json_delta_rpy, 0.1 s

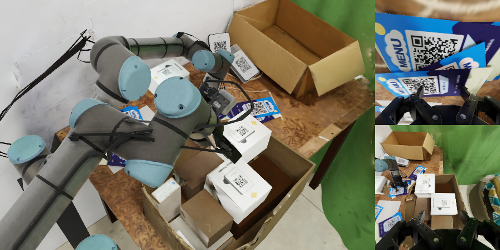R 379 -269 431, 47 2 -88, 2 -100 -1, 88. L 617 117 11, -59 -5 -81, 9 -100 0, 88. Camera -18 -615 1126, 41 50 -76, 77 -63 0

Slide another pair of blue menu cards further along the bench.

{"left": {"position": {"x": 3.1, "y": 0.3, "z": 1.4}}}
